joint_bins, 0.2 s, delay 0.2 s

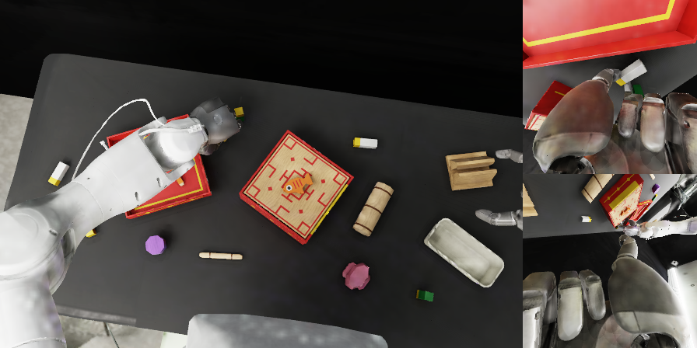R joints 124 -76 -57 92 -59 -13 22, 455 -332 238, 14 63 -76, -97 23 1, 96, tips -63 -41 197, -66 -156 195, -26 -77 96, -8 -80 90, 10 -87 79. L joints 73 -39 -8 64 -127 0 5, 522 184 20, 12 9 -99, 90 -44 7, 14, tips -43 84 190, -44 108 192, -25 79 99, -6 81 93, 14 87 84. Camera 257 46 1030, 19 3 -98, 18 -98 0

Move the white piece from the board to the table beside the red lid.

128 128 128 128 128 128 128 255 128 128 128 128 128 128 128 128 128 128 128 128 128 128 128 128 128 128 129 128 128 127 82 125 123 130 127 132 129 128 128 128 128 128 128 128 128 128
